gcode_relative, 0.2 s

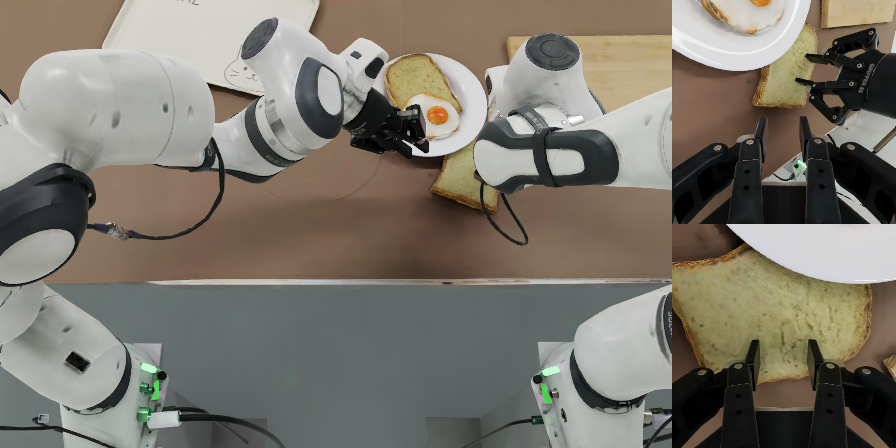R 347 -252 22, 3 3 -100, 81 -59 1, 40. L 335 -107 119, -5 -67 -74, -6 -74 67, 31. Camera -211 16 1063, 40 1 -92, 0 -100 -1

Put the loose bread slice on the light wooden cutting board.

T1 G91 G1 X-6.2 Y-10.1 Z-0.4 A0.0 B0.0 C0.0 S40.1
T2 G91 G1 X0.0 Y0.0 Z0.0 A0.0 B0.0 C0.0 S30.1
